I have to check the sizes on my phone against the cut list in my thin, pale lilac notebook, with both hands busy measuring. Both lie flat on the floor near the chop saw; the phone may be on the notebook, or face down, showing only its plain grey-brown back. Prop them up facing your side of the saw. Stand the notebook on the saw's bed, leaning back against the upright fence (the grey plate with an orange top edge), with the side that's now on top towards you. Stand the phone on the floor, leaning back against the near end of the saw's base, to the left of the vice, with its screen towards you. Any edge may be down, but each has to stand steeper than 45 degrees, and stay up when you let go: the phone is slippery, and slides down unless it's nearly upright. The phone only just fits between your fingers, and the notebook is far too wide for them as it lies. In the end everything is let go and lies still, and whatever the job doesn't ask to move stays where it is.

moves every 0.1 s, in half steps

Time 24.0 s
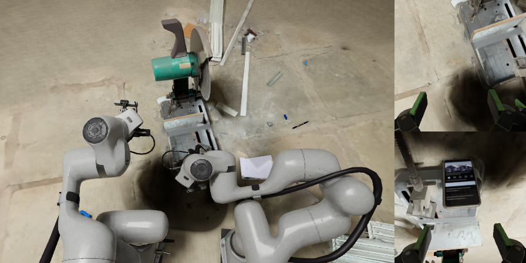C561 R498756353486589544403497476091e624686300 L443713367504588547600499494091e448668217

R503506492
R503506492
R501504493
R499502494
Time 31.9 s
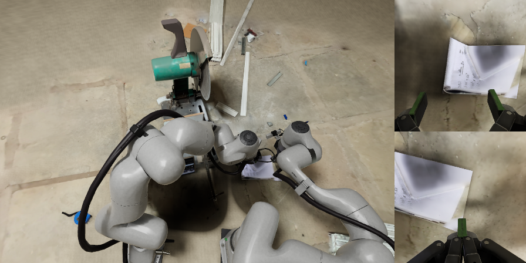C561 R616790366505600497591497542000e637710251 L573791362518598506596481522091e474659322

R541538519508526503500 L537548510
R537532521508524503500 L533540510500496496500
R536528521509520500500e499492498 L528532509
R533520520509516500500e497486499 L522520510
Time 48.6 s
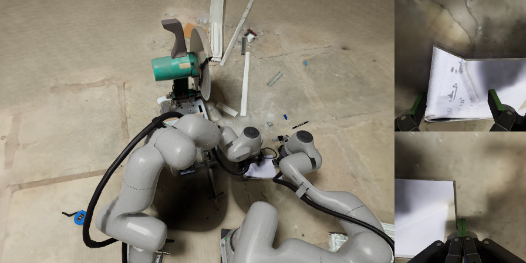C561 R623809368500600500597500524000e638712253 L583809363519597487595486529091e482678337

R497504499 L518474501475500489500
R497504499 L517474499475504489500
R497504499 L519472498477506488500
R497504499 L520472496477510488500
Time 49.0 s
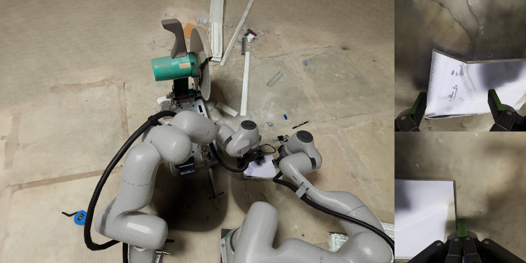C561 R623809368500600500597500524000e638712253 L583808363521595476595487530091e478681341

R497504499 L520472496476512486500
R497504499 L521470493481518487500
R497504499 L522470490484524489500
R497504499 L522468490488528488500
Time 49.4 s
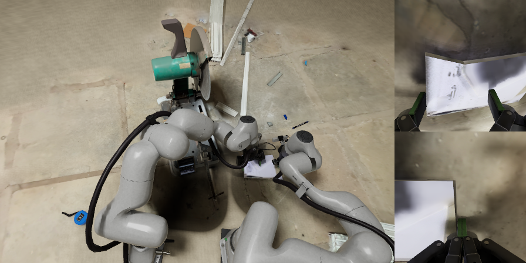C561 R623809368500600500597500524000e638712253 L583806362521591465596487523091e476685345

R497504499 L524466490490530487500
R497504499 L524464490492530482500
R496504500 L524462490491528480500
R496504500 L525460491491526475500
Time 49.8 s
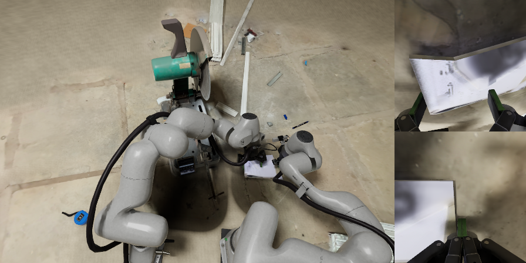C561 R624809368500600500597500524000e638712253 L584804360519589459598484510091e475688346

R496504500 L525458491492524471500
R496504500 L525454493494518466500
R496504500 L524452496495514463500
R496504500 L525450498498506460500
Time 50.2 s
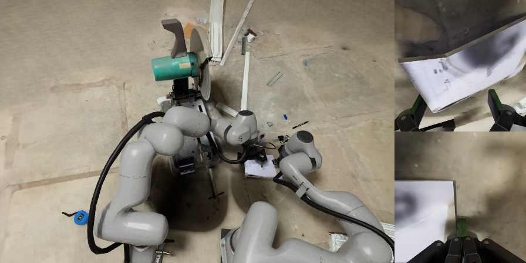C561 R624809368500600500597500524000e638712253 L585801360525585453596473502091e471690349

R495504498 L524452500501498458500
R495504498 L524450500506494458500
R493504499 L524450500508492459500
R493504499 L525446498511492460500
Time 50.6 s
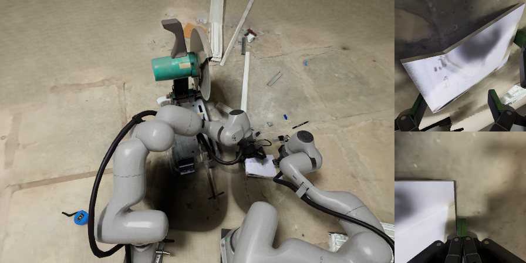C561 R624809368500600500597500523000e638712253 L585797361538580454591459504091e463690351

R493504499 L524442496514492461500
R493504499 L525440493512494462500
R493504499 L524438490511496465500
R490504498 L517442484508500468500
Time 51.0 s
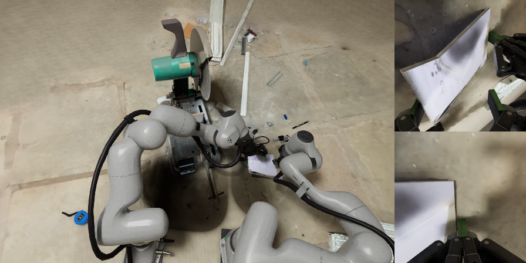C561 R624809368500600500597500523000e638712253 L589790363553575460583445506091e457690352

R490502498 L506444480506504469500
R490502498 L502444479503504472500
R490502498 L500444480501504473500
R490502498 L501444482498504475500
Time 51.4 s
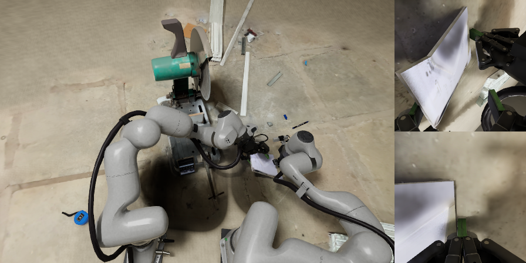C561 R624809368500600500597500523000e638712253 L592784364562568461576435506091e452692353

R490502498 L501444482495502474500
R490502498 L498454481497502479460
R490502498 L493466479500502485460
R490502498 L490476478500504491460
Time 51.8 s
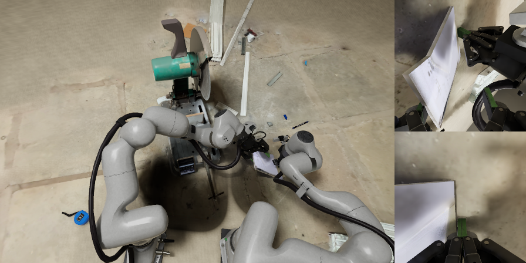C561 R624809368500600500597500524000e638712253 L593781365568562460570429508074e448695354

R490502498 L490478476502504495460
R490502498 L490478476503506497460
R490502498 L490478476503506497460
R490502498 L489484479504504498460
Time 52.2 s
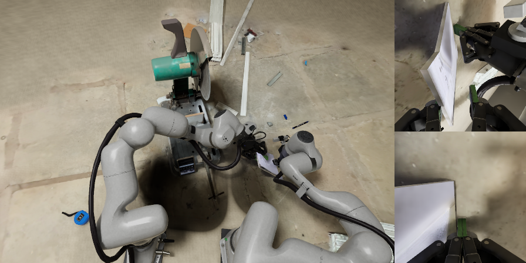C561 R624809368500600500597500524000e638712253 L594779363568561459569428507036e447696354

R490502498 L486492484502502499460
R490500498 L488498492503502501469
R490500498 L490502498503500503479
R490500498 L496502502503500503488
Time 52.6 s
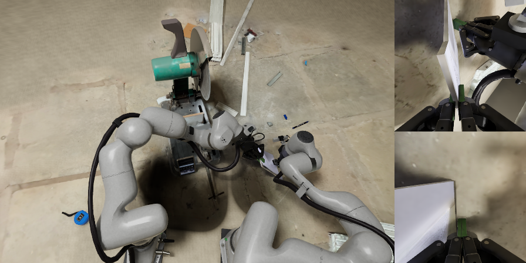C561 R624809368500600500597500524000e638712253 L592778361569560459568427507008e445695354

R490500498 L499500503503500503493
R490500498 L500500504503500503493
R491500500 L500500504503500503493
R493500499 L502500504
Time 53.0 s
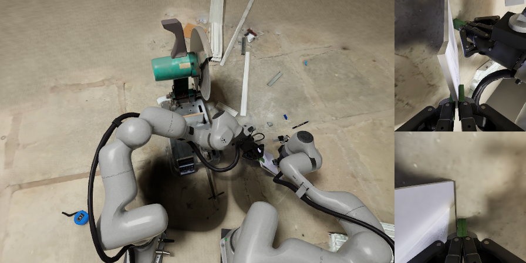C561 R624809368500600500597500524000e638712253 L592778361568560459568427507008e445695354

R493500499 L502500504
R493500499 L502500505
R493500499 L502502505
R496486500 L498492505
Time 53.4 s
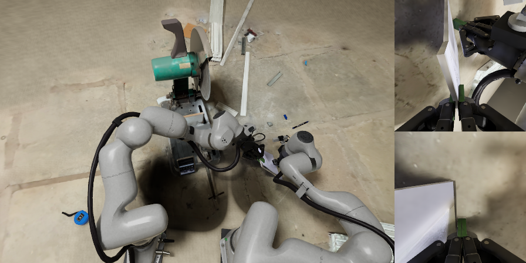C561 R624809368500600501597500524000e638711253 L592778361568561459569428506008e446693353

R499472498 L493482505
R500450500 L485460505
R502426499 L477436503
R505430496 L481440502
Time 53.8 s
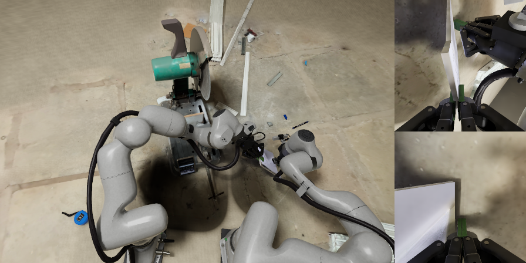C561 R623806370499600502597501524000e638711253 L590774362567563461569428503007e445690352

R511444491 L486452498493500499494
R512460484494500496500 L492470492490500498494
R512468484 L497484488490500498494
R511468486 L499492487488498497494
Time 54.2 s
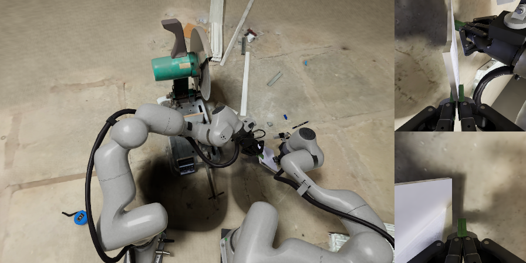C561 R623804369498600501597501524000e637709253 L589770363567564462570428502007e443687350

R512468488 L499492487488498497494
R513470490 L500494489489498496494
R512476493 L500494491490500498494
R508486494 L502496495492500497494
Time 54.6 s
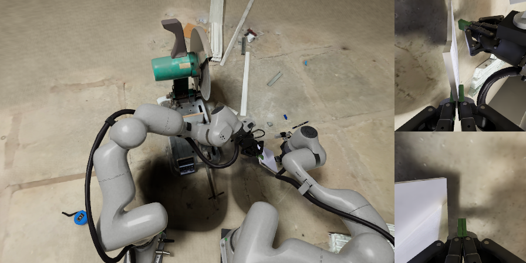C561 R624800368500600500597500524000e637707252 L589770362567562460569428505007e442687351

R503496497 L504498498
L504498500
R498504501 L505500502
R497504503 L503500503
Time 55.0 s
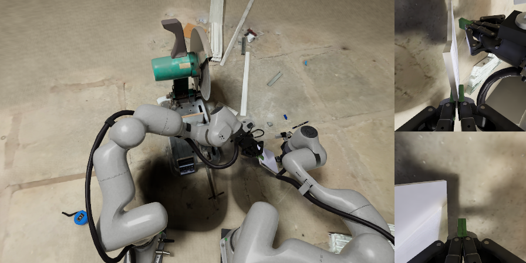C561 R624799368500600499597500524000e637706252 L589770361568560459568427507007e441689351

R499504503 L502500505
R499504503 L502500505
R499504503 L502500504
R499504503
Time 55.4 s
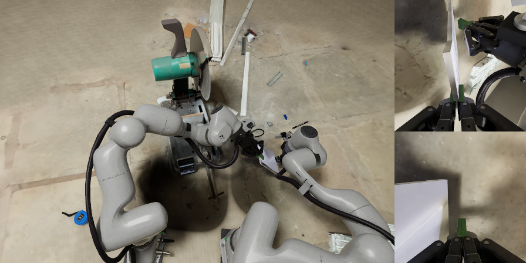C561 R624799368500600499597500524000e637706252 L589769361568560459568427507007e441689351

R499504503
R499504503
R511494506 L495490502508502499494
R524484509 L487478506513502494494
R548454516503500501540 L467450510526502489494
R571426521503500501540 L446430515538502481494
R578390523501500502540 L414418518547502477494
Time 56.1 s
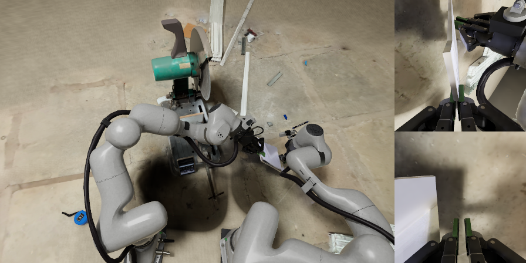C561 R630794369500600500597500524017e636705252 L588761363572558463563422499007e436687349

R577370521500500500540 L392418517553502477494
R560378517500500500540 L384434514551502477494
R545396513499498498540 L386450509548500481494
R534416509497498499540 L397462504544500481494
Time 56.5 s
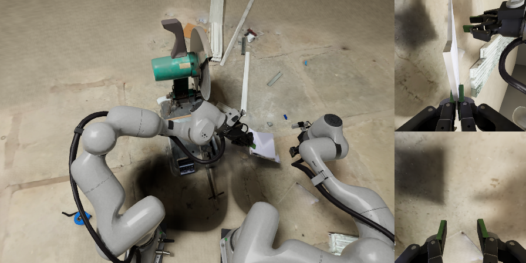C561 R639778372499600502597501523054e635702251 L573749368579557475553418481007e419682342

R524442505497498497540 L403468503540502482494
R517460504497498497532 L406470504539502480494
R512472503497498497523 L407468506539502479494
R508480503497500497514 L432472499529500481494
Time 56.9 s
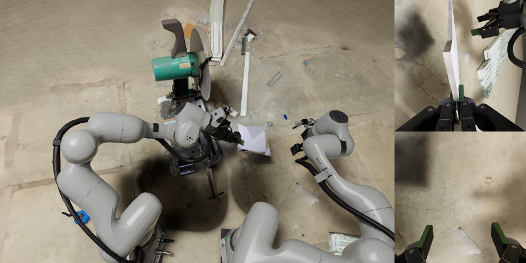C561 R640773372499600501597501524089e635700251 L559745371582556484548420466007e406682333

R508482503497500497505 L430472500528502479494
R508484503 L428472499529502476494
R508484503 L418470503531502476494
R506484504 L432472499525502478494
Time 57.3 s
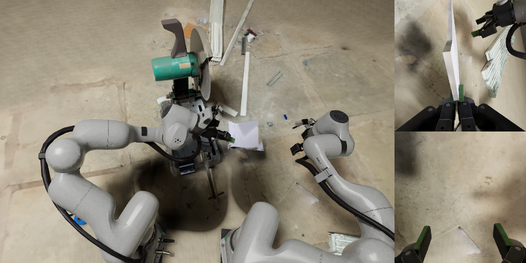C561 R641773372499600501597501524091e635700251 L548743373585552490543422455007e395686326

R506484504 L428472501527502477494
R506486504 L426474500529502476494
R504490505 L418476501531504476494
R503496503 L431478497525502478494
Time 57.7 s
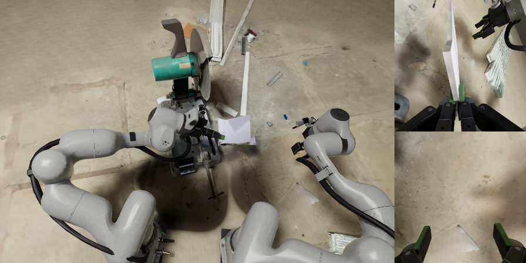C561 R641771372500600500597500524091e634698252 L536742377588547496538425445007e385692317

L427484497525504478494
L425488498529504476494
R500504500 L418492501532504477494
R500506500 L433490497526504480494
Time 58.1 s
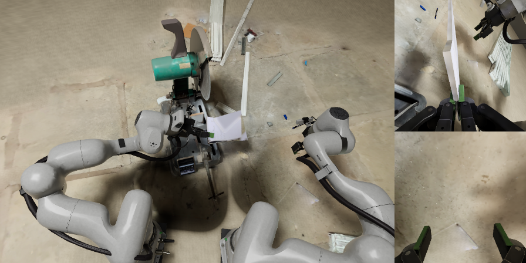C561 R642771372501600500597499524091e634697253 L524742379591541501532430436007e376701307

R498506501 L431492497527504477494
R498506501 L430494500529504476494
R498506501 L423500503532504477494
R498504501 L439496501526502480494
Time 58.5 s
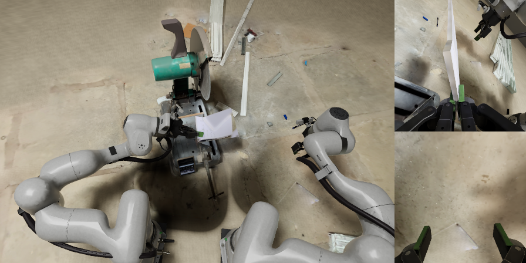C561 R642771372501600499597500524091e634697253 L512744382594535504527436428007e370712297

L437498501526502480494
L435502507526502480494e485564430
L428510510527504482494e489554431
L440506509521502484494
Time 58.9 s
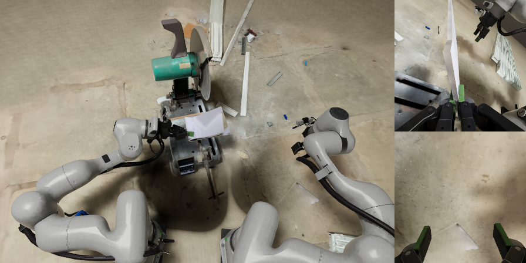C561 R642771372501600499597500524091e634697253 L501747384596528507523443421007e368720287

L439512511517502488494
L438518514513502490494
L434526518511502491494e498504470
L446520515509502490494e499490478
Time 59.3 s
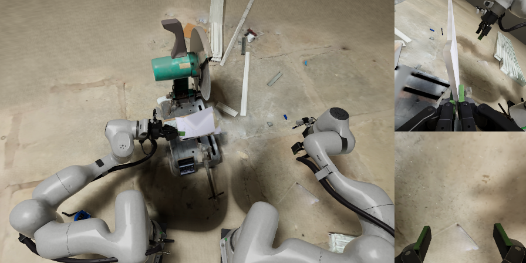C561 R641771372500600499597500524091e634697253 L491751387596525508521447418007e367723281

L446528517506502493494
L446542515
L438556518503502503494
L449546514e501466502
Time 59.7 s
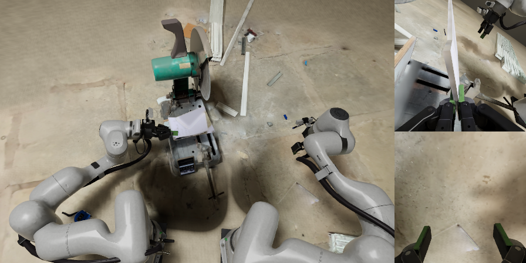C561 R641771372500600500597500524091e635698253 L482757390597523508520448417007e367723280

L452552515e501464508
L455560513
L453576516504504505494
L467562514
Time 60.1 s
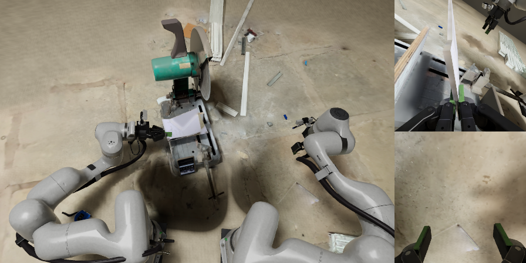C561 R641771372500600500597500524091e635698253 L474765393597524509520449417007e367722280

L475558518e503474536
L484552518e502472540
L488550518
L489548514
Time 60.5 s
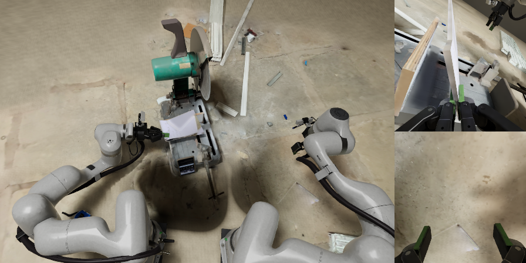C561 R641771372500600500597500524091e635698253 L471773396597523509520449416007e367722284

L492534508
L496528506e503470527
L498522505e505468526
L500524504
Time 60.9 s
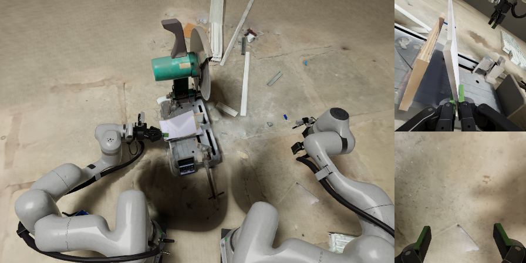C561 R641771372500600500597500524091e635698253 L469777398597523509520449416007e368722287

L499524503
L501522502
L501520502
L502518499e505470522
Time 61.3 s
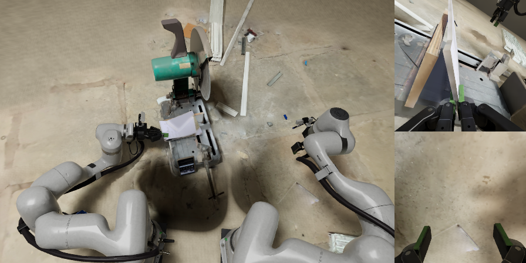C561 R641771372500600500597500524091e635698253 L469779399597524509520450416007e368721289

L502514499e505468522
L503512497
L502510495
L501508493
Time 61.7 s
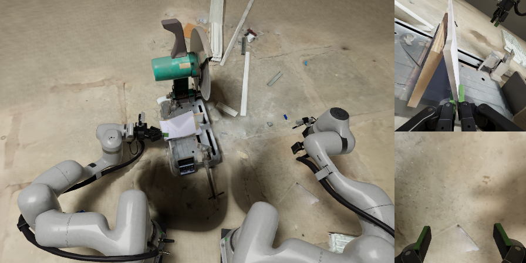C561 R641771372500600500597500524091e635698253 L469780400597523509520450416007e368720291

L503506492
L503506492
L503506492
L501504493
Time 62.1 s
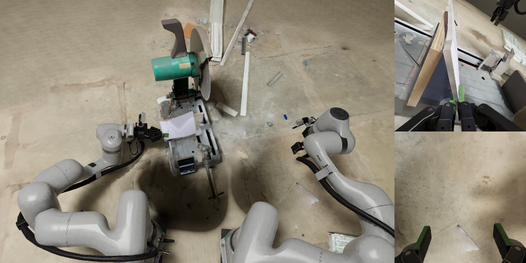C561 R641771372500600500597500524091e635698253 L469781400597524508519450416007e369718292

L502502495
L500500496
hold
hold
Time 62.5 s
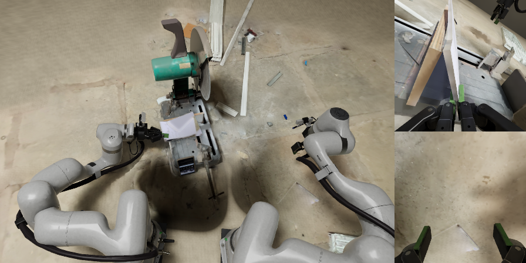C561 R641771372500600500597500524091e635698253 L469781400597525507519450416007e369717292

hold
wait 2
L501500497500498500514
L501500497500498500514
L500498500500498500514
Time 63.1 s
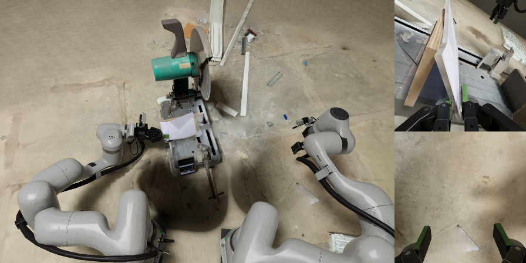C561 R641771372500600500597500524091e635698253 L470781399597524507519450416018e369717292

hold
L497500503
L497500503
hold
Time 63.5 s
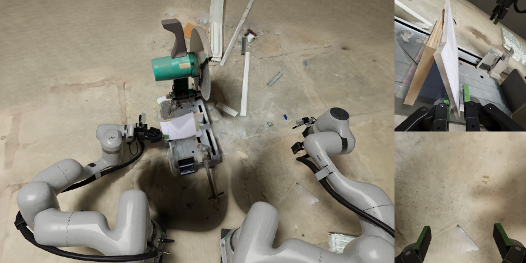C561 R641771372500600500597500524091e635698253 L469781399597524507519450416021e369717291

hold
L502500504
hold
hold
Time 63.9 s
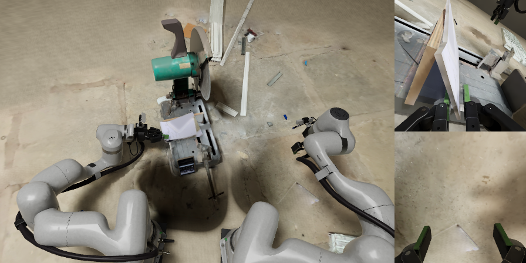C561 R641771372500600500597500524091e635698253 L469781399597524508520450416021e369717291

L486496502
L470492500
L442484497
L418478492
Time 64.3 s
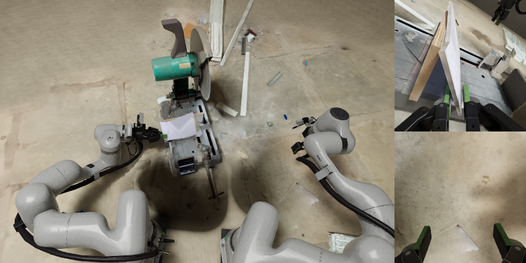C561 R641771372500600500597500524091e635698253 L465780399597524510521450416021e368716289

L426480491
L426474491e501468478
L435472491e502466486
L440468493498506501500
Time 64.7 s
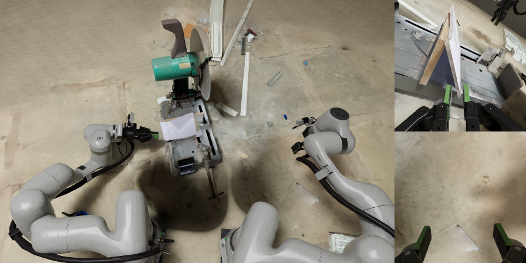C561 R641771372500600500597500524091e635698253 L455777398596525510522450416021e368714284

L450470496500506500500
L452454495500506500540
L452436495499506498540
L463446495499504498540
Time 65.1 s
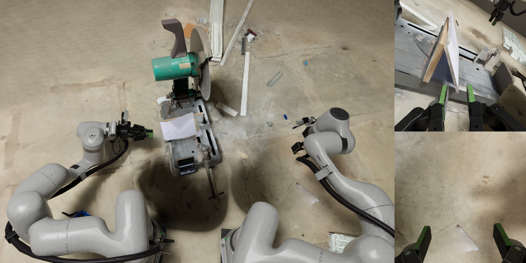C561 R641771372500600500597500524091e635698253 L449772398596525510521451415037e368711282

L474462496497504499540
L485480496495504498540
L494488496494504496540
L495490498496504495532
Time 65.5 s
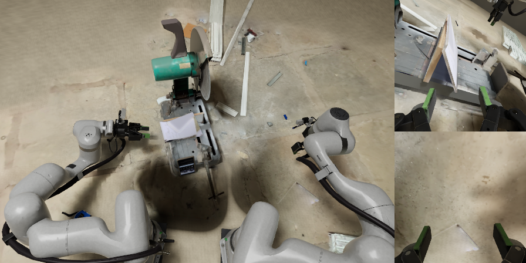C561 R641771372500600500597500524091e635698253 L447769397596526509521452415073e369708281

L496490500496502495523
L494492501497502497514
L496496502497502499505
hold
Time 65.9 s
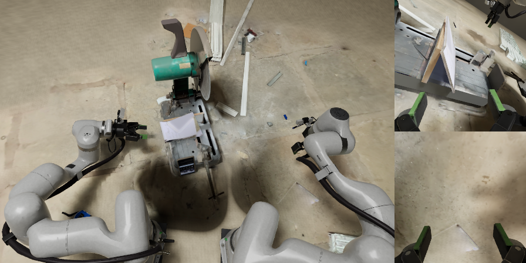C561 R641771372500600500597500524091e635697253 L446768397597524508520450416091e369708281

hold
hold
hold
hold
